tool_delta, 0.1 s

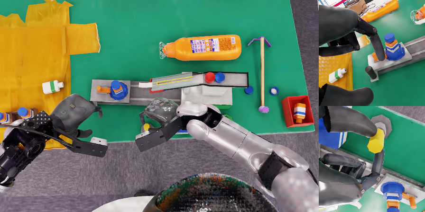R -40 916 158, -41 86 -30, -67 -6 74, 16, tips 27 129 102, 34 122 150, 23 95 76, -2 102 77, -25 106 74. L -197 847 161, 23 97 -4, -51 9 -85, 45, tips 48 -119 121, 48 -137 149, 20 -97 66, 0 -104 68, -17 -108 66. Camera 985, 0 97 24, 100 0 0

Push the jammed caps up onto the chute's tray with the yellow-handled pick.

R500500500500500500497t500500501i500500500 L500500500500500500505t500499499i500500500
